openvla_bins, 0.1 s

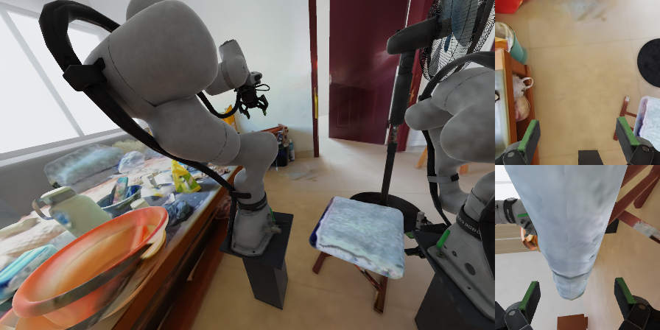R 613 307 582, -95 23 19, 29 88 38, 90. L 53 -261 813, 38 57 73, 90 -4 -44, 90. Camera 883, -20 -90 -39

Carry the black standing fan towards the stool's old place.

138 125 128 129 131 130 255 144 129 132 133 138 144 254
